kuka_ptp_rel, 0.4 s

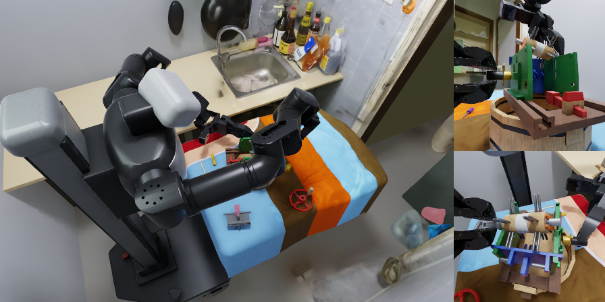R joints -104 -5 115 -63 -46 63 95, 403 -47 203, -59 6 -81, 78 -21 -58, 12. L joints 134 112 87 -105 -34 2 39, 445 125 140, 65 -76 0, 0 -1 -100, 18. Camera 32 -555 1146, 23 53 -82, 92 -40 0

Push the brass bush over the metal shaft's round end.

R: PTP_REL {A1 -1.09, A2 -6.28, A3 -4.56, A4 -10.48, A5 -1.26, A6 -0.47, A7 -8.55}
R: GRIP(0.0)
L: GRIP(0.0)
